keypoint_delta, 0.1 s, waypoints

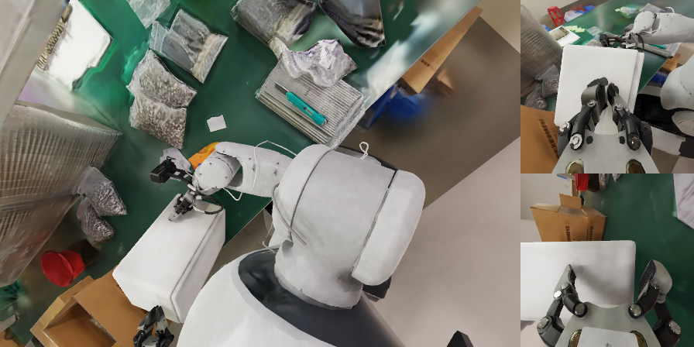R -375 618 -208, -72 38 -57, 11 89 45, 118. L -348 435 -419, -5 32 95, 100 9 2, 0. Camera 749, -20 97 -16, 98 20 0

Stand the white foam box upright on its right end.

R503467510502541501508510531 L498487544527522487527524492
